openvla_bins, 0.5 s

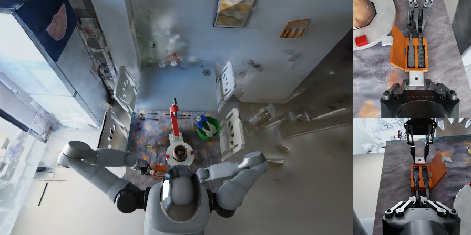R -60 449 1367, -79 19 59, 16 -85 50, 10. L -193 418 1379, 38 51 77, -16 86 -49, 30. Camera 1425, 2 -50 -87

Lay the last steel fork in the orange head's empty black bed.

127 128 128 128 128 128 63 128 128 128 128 128 128 0
